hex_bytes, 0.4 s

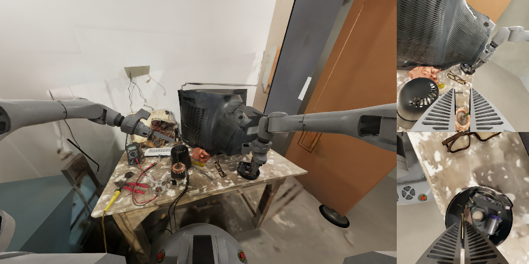R 337 547 522, -2 100 5, 15 -4 99, 3. L -149 324 538, 87 48 12, 37 -47 -80, 29. Base. Camera 589, 0 45 89, 100 -1 0

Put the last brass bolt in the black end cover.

8067F385E811802800FFF800800800800800800BFD800800800
